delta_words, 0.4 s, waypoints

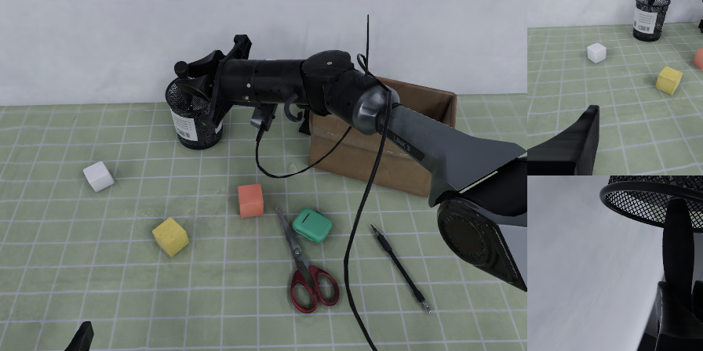R -119 424 505, -87 28 40, -32 28 -90, 17. L -238 438 146, 13 36 92, 99 0 -14, 100. Camera 573, -2 79 61, 100 2 0

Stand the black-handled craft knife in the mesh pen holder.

R right 5 down 19 away 8 cw 1 tipright 1 close 2 L right 0
